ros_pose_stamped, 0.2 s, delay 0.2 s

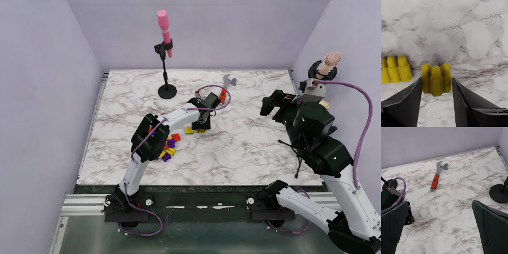R 242 -251 403, 99 -4 -15, -7 -98 -18, 87. L 353 -17 41, 40 -5 -92, -2 -100 4, 38. Camera -174 46 947, 51 -1 -86, -1 -100 0
right_pose: {position: {x: 0.2424, y: -0.2507, z: 0.4032}, orientation: {x: -0.754, y: 0.086, z: -0.649, w: 0.046}}
right_gripper: {position: 0.0870}
left_pose: {position: {x: 0.3526, y: -0.0170, z: 0.0410}, orientation: {x: 0.979, y: -0.007, z: 0.203, w: 0.024}}
left_gripper: {position: 0.0376}

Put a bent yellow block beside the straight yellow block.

right_pose: {position: {x: 0.2423, y: -0.2507, z: 0.4034}, orientation: {x: -0.754, y: 0.086, z: -0.650, w: 0.046}}
left_pose: {position: {x: 0.3558, y: -0.0132, z: 0.0229}, orientation: {x: 0.977, y: -0.005, z: 0.214, w: -0.001}}
left_gripper: {position: 0.0211}
